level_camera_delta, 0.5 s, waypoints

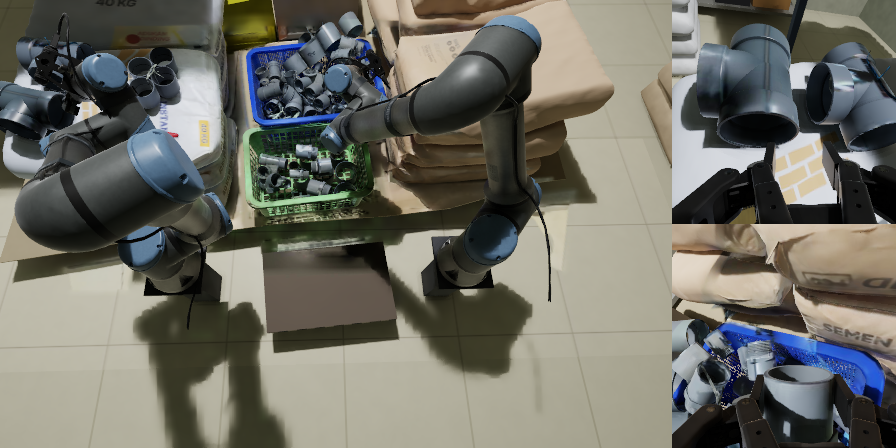R 120 988 917, 35 68 65, 53 43 -73, 57. L -683 783 670, -73 60 34, 24 -25 94, 42. Camera 1256, 1 93 36, 100 -1 0

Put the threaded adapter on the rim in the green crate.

R440513358478540543460 L501500499500501500499
